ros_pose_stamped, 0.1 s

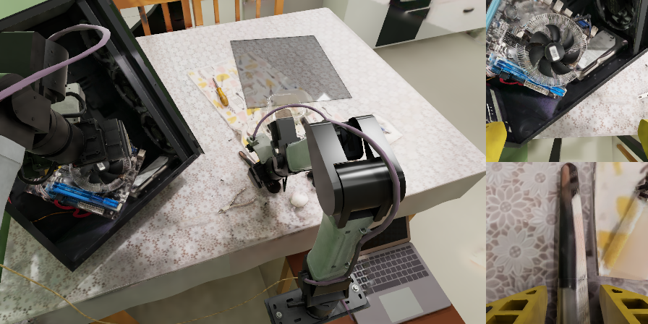R 356 -207 14, 53 18 -83, 31 -95 -1, 37. L 276 145 315, 49 -2 -87, 0 -100 2, 94. Camera -124 -5 719, 59 -18 -78, -30 -95 -1
right_pose: {position: {x: 0.3559, y: -0.2073, z: 0.0143}, orientation: {x: -0.945, y: -0.150, z: -0.288, w: 0.049}}
right_gripper: {position: 0.0370}
left_pose: {position: {x: 0.2756, y: 0.1452, z: 0.3152}, orientation: {x: 0.967, y: 0.001, z: 0.254, w: 0.011}}
left_gripper: {position: 0.0944}

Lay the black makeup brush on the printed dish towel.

right_gripper: {position: 0.0327}
left_pose: {position: {x: 0.2755, y: 0.1452, z: 0.3153}, orientation: {x: 0.967, y: 0.001, z: 0.254, w: 0.011}}
